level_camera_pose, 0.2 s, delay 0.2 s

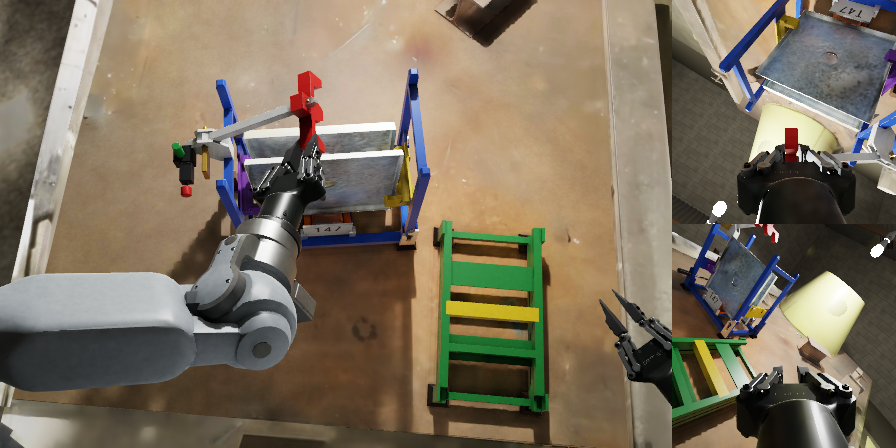R 405 928 197, -41 28 87, 61 -62 49, 21. L -37 768 377, 20 42 88, -87 49 -4, 20. Camera 1149, 0 95 32, 100 0 0
R601732299459528587561438549021 L491692344520542588413549496020

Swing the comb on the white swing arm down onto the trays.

L495703345507548588403522496000
